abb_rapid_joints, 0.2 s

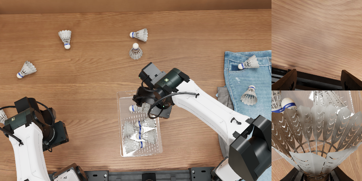R joints 41 99 75 -65 -2 -32, 240 -43 128, 1 5 -100, 95 -31 -1, 26. L joints 28 68 43 -69 3 8, 139 313 109, -4 -8 -100, 33 -94 6, 52. Camera 18 42 939, 34 0 -94, -3 -100 -1
T_ROB_R: MoveAbsJ [40.7,98.6,75.2,-64.5,-2.2,-32.0], vmax, fine, tool0;
T_ROB_R: g_MoveTo 26.1;
T_ROB_L: MoveAbsJ [28.3,68.4,43.5,-69.3,2.8,8.0], vmax, fine, tool0;
T_ROB_L: g_MoveTo 51.5;

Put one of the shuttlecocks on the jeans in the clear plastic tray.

T_ROB_R: MoveAbsJ [46.0,109.3,86.0,-64.0,-4.1,-47.0], vmax, fine, tool0;
T_ROB_R: g_MoveTo 22.9;
T_ROB_L: MoveAbsJ [46.7,81.0,52.8,-66.3,5.0,-3.5], vmax, fine, tool0;
T_ROB_L: g_MoveTo 52.4;
